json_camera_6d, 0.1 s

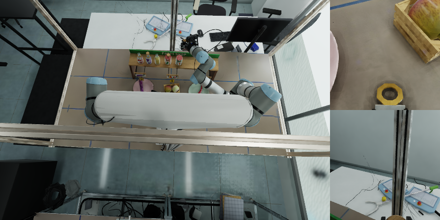R 161 -568 1208, -32 -68 65, 93 -34 10, 31. L -96 -121 1619, 19 -14 97, 92 37 -12, 40. Camera 1540, -1 -29 -96
{"right": {"position": [0.161, -0.568, 1.208], "rotation": [-0.157, -0.643, -0.750, 0.934, -0.343, 0.098], "gripper": 0.031}, "left": {"position": [-0.096, -0.121, 1.619], "rotation": [0.344, -0.917, -0.203, 0.920, 0.373, -0.122], "gripper": 0.040}}

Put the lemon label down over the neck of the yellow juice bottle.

{"right": {"position": [0.161, -0.568, 1.208], "rotation": [-0.157, -0.643, -0.750, 0.934, -0.343, 0.098], "gripper": 0.018}, "left": {"position": [-0.097, -0.126, 1.603], "rotation": [0.344, -0.917, -0.204, 0.920, 0.373, -0.123], "gripper": 0.029}}
